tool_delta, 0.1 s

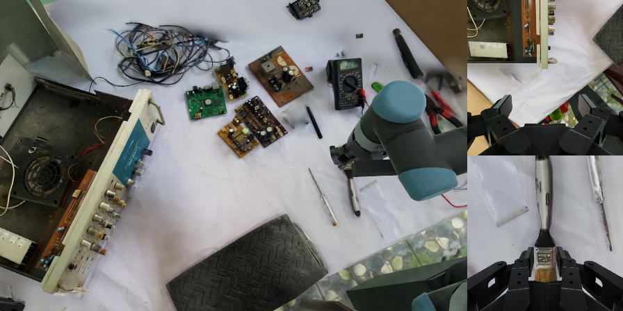R 275 821 315, 0 100 0, -100 0 -4, 29. L -332 537 13, -2 100 -2, 95 1 -32, 85. Camera 853, 0 93 38, 100 0 0

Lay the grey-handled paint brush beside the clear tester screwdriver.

R500500492500500500521 L500500500
